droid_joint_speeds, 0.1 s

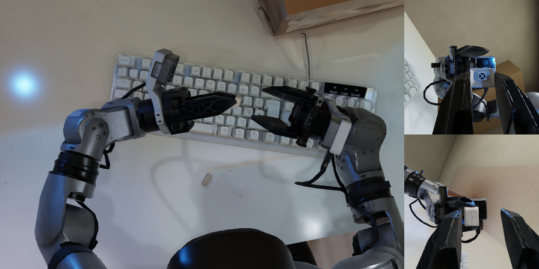R joints -15 -23 5 17 42 -46 72, 256 -88 183, 29 86 41, 79 -46 40, 35. L joints -53 34 -37 27 -94 54 -52, 273 -44 172, -5 -97 25, -35 26 90, 21. Camera 107 27 953, 16 -3 -99, -18 -98 0

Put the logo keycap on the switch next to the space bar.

[0.00, -0.01, 0.07, 0.01, 0.03, -0.04, -0.04, 0.57, 0.05, -0.06, 0.07, 0.03, -0.16, 0.05, 0.10, 0.88]
